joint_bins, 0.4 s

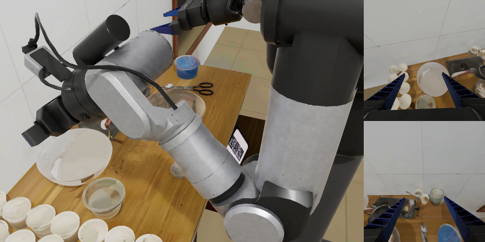R joints 11 -19 4 -136 -9 41 -81, 434 -231 218, 95 11 -28, 12 -99 0, 103. L joints -8 9 7 -137 14 84 92, 435 231 205, 78 -9 -62, -12 -99 0, 103. Camera 0 586 636, 31 -69 -65, -91 -41 0

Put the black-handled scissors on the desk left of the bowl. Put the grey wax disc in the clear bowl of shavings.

131 118 127 123 119 144 128 118 146 147 118 120 151 125 134 178
